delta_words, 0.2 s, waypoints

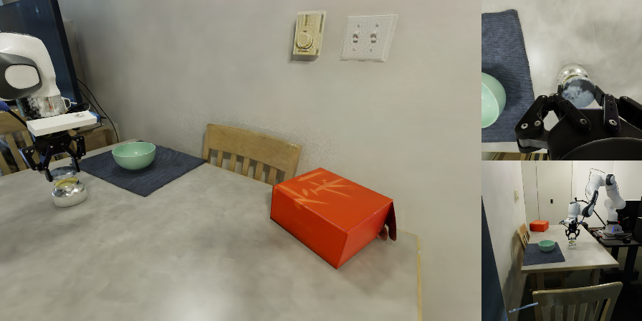R -488 324 590, 0 100 0, -56 0 -83, 63. Camera 414, 1 41 91, 100 -3 0

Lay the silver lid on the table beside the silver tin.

R left 22 down 1 away 15 close 40
